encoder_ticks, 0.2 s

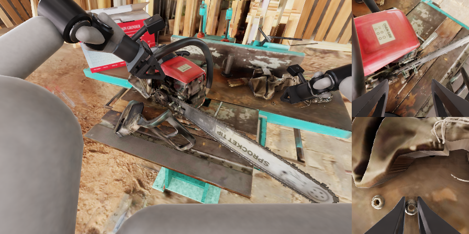R joints -32 44 -16 -72 29 44 -29, 640 -395 21, 57 17 -80, 29 -96 1, 15. L joints -34 62 -14 -130 39 53 -54, 513 112 233, 23 -67 -71, -95 -32 0, 53. Torso joints 699. Base. Camera 65 59 496, 70 1 -71, 0 -100 -1
1681,2551,1862,1227,2381,2551,1715,15,1657,2751,1892,574,2493,2651,1432,53,699,0,0,2048

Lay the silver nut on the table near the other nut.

1683,2546,1861,1236,2375,2544,1713,9,1657,2751,1892,574,2493,2651,1432,54,699,0,0,2048
